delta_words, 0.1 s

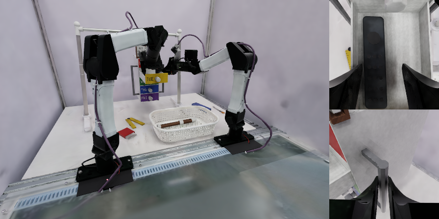R -10 170 1000, -90 -1 44, 44 -1 90, 12. L -79 156 848, -23 57 79, 95 -4 30, 60. Camera 456, 0 40 91, 100 0 0

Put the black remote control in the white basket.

R right 0 tipaway 0 close 12 L left 2 up 4 away 2 tipaway 1 ccw 1 open 2
